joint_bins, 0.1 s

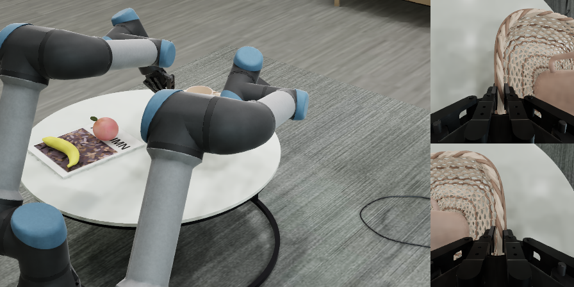R joints -157 -50 68 -129 -75 24, 687 250 125, 22 37 -90, 6 -93 -36, 9. L joints -162 -57 77 -117 -115 14, 683 502 130, 25 -36 -90, -1 -93 37, 8. Camera -728 -910 1120, 65 57 -50, 66 -76 0

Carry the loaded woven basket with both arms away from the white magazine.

124 120 141 124 129 124 1 124 121 140 122 129 123 1
